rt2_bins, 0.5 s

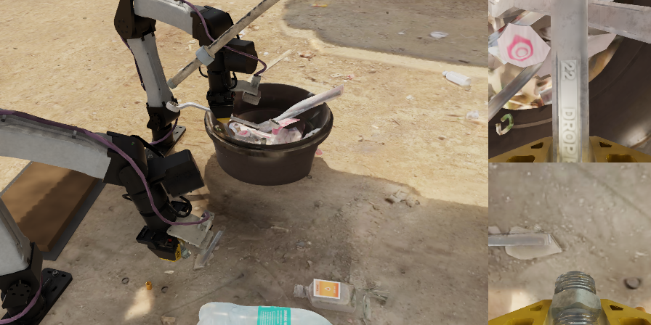R 256 -145 93, 22 15 -96, -11 -98 -18, 23. L 222 253 168, 10 1 -99, 24 -97 2, 19. Camera 549 -677 743, -23 77 -59, 96 28 0

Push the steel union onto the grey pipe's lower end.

0 127 128 127 127 128 128 255 125 127 141 132 116 125 255
